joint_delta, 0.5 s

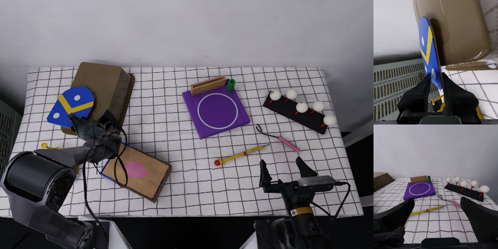R joints 4 -3 3 2 17 0, 180 -283 173, 97 8 -25, 8 -100 -3, 100. L joints -23 101 -37 86 55 -56, 341 358 103, 53 69 -50, -31 -39 -87, 23. Camera 0 3 850, 41 -2 -91, -1 -100 1

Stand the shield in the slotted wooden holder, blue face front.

L530418456433497655487
